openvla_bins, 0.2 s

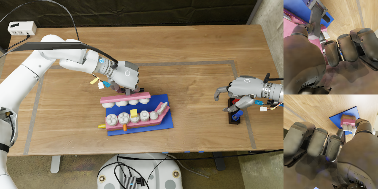R 311 37 884, -31 54 78, 48 80 -37, 37, tips -66 -141 228, -62 -188 229, -31 -146 129, -10 -149 126, 9 -156 117. L -56 -16 904, -4 20 98, 99 -12 6, 15, tips -48 152 215, -48 178 218, -20 149 122, 1 151 118, 20 157 110. Camera 1036, 0 -42 -91

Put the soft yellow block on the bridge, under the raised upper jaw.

128 128 128 128 128 128 105 128 128 128 128 128 128 128 128 128 128 128 128 128 128 128 128 132 128 142 126 128 0 128 128 128 128 128 128 128 128 128 128 128 128 128 128 128
